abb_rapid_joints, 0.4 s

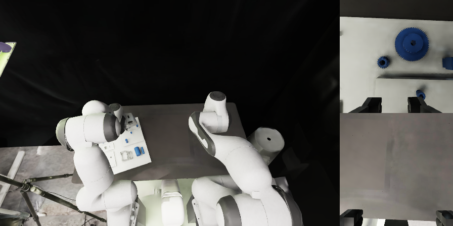R joints 0 -39 0 -159 -1 120 44, 331 -251 311, 1 -1 -100, 2 -100 1, 78. L joints 5 17 -2 -143 2 162 27, 476 269 80, 3 0 -100, 31 -95 1, 28. Camera -178 -7 1208, 57 -4 -82, -6 -100 1
T_ROB_R: MoveAbsJ [0.1,-38.8,-0.2,-158.5,-0.6,120.2,44.4], vmax, fine, tool0;
T_ROB_R: g_MoveTo 78.0;
T_ROB_L: MoveAbsJ [4.9,17.1,-2.3,-142.7,2.4,161.6,27.3], vmax, fine, tool0;
T_ROB_L: g_MoveTo 27.9;

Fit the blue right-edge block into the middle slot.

T_ROB_L: MoveAbsJ [-3.9,28.3,-2.3,-126.6,3.4,154.8,16.2], vmax, fine, tool0;
T_ROB_L: g_MoveTo 28.2;
